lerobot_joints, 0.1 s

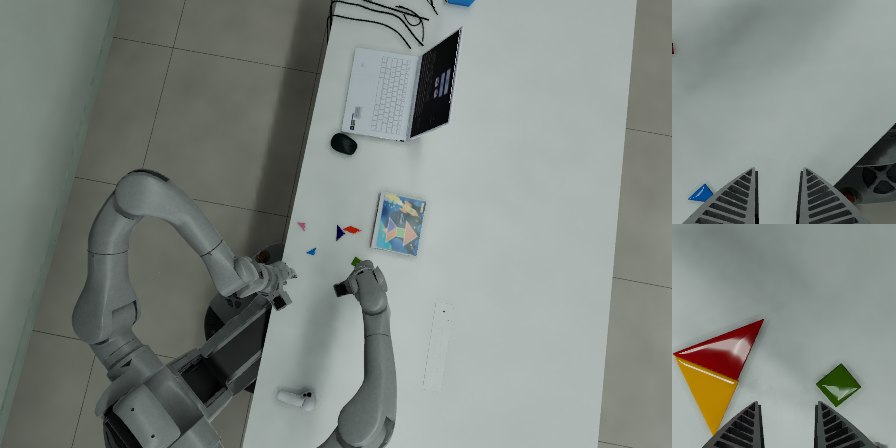R joints 37 -23 -133 -85 7 14 51, 543 -81 49, 9 3 -100, 34 94 6, 38. L joints -46 39 126 -141 -80 57 3, 350 70 84, 17 -13 -98, -97 16 -19, 30. Camera 456 -37 1477, 9 10 -99, 76 -65 0
{"right_j1.pos": 37.0, "right_j2.pos": -22.8, "right_j3.pos": -133.2, "right_j4.pos": -84.8, "right_j5.pos": 7.4, "right_j6.pos": 14.3, "right_j7.pos": 51.0, "right_grip.pos": 32, "left_j1.pos": -46.1, "left_j2.pos": 39.1, "left_j3.pos": 125.6, "left_j4.pos": -141.1, "left_j5.pos": -80.2, "left_j6.pos": 56.7, "left_j7.pos": 3.2, "left_grip.pos": 25}

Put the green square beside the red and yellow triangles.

{"right_j1.pos": 35.5, "right_j2.pos": -17.1, "right_j3.pos": -132.5, "right_j4.pos": -77.3, "right_j5.pos": -6.3, "right_j6.pos": 32.1, "right_j7.pos": 44.1, "right_grip.pos": 32, "left_j1.pos": -46.1, "left_j2.pos": 39.1, "left_j3.pos": 125.6, "left_j4.pos": -141.1, "left_j5.pos": -80.2, "left_j6.pos": 56.7, "left_j7.pos": 3.2, "left_grip.pos": 26}
